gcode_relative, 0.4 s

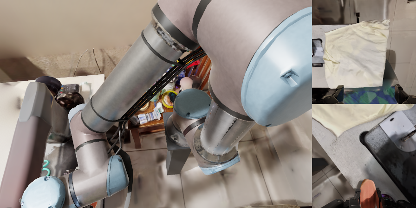R 358 -29 48, 2 3 -100, 78 -63 0, 28. L 376 337 413, 46 1 -89, 2 100 3, 87. Camera 142 14 765, -4 -49 -87, -99 10 -1

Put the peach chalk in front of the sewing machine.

T1 G91 G1 X-0.3 Y-1.4 Z-0.1 A0.0 B0.0 C0.2 S0.0
